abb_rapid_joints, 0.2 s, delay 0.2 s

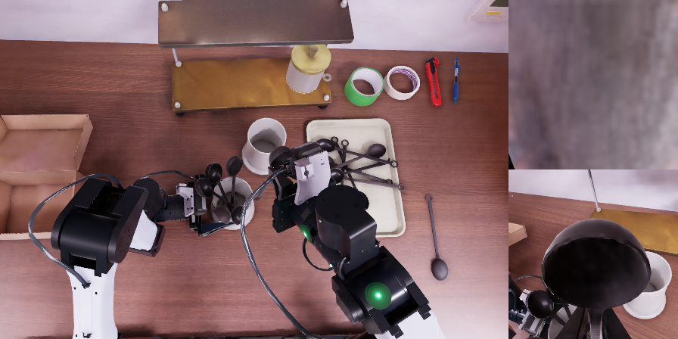R joints 28 63 56 -21 -2 12, 318 -66 292, 75 45 -48, 41 -89 -20, 12. L joints -13 138 38 88 73 11, 313 16 51, 8 -100 -5, -100 -8 0, 84. Camera 150 2 864, 29 -5 -96, -1 -100 5
T_ROB_R: MoveAbsJ [28.4,63.5,55.5,-20.6,-1.8,11.9], vmax, fine, tool0;
T_ROB_R: g_MoveTo 11.5;
T_ROB_L: MoveAbsJ [-13.0,137.7,38.2,88.4,73.0,10.8], vmax, fine, tool0;
T_ROB_L: g_MoveTo 83.9;

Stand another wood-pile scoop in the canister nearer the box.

T_ROB_R: MoveAbsJ [31.4,68.4,51.3,-7.4,-5.8,8.1], vmax, fine, tool0;
T_ROB_R: g_MoveTo 0.0;
T_ROB_L: g_MoveTo 70.1;
